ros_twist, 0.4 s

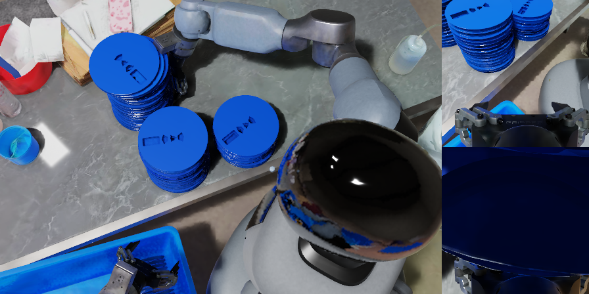R 553 -284 4, 17 39 -90, 91 -40 0, 103. L 282 132 156, 4 -62 -79, -100 -6 0, 103. Camera 84 186 1311, 16 -29 -94, -87 -50 0

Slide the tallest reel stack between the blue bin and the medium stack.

right_twist: {linear: {x: 0.073, y: 0.127, z: 0.002}, angular: {x: -0.01, y: 0.00, z: 0.42}}
right_gripper: {position: 0.103}
left_twist: {linear: {x: 0.000, y: 0.000, z: 0.000}, angular: {x: 0.00, y: 0.00, z: 0.00}}
left_gripper: {position: 0.103}
